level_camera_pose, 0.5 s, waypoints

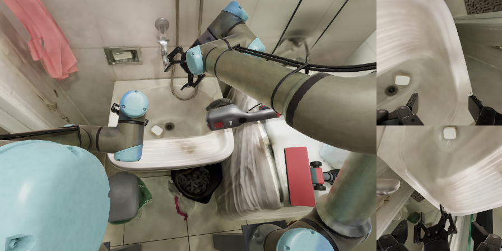R -24 570 509, -63 73 -27, 67 34 -65, 88. L -209 714 424, -29 88 38, -87 -41 27, 74. Camera 757, 5 87 48, 100 -6 0
R494643377437573473567534435088 L448678356471588538413459527074

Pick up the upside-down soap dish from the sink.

R529656365443536426582518445087 L459719374461591518410467471074
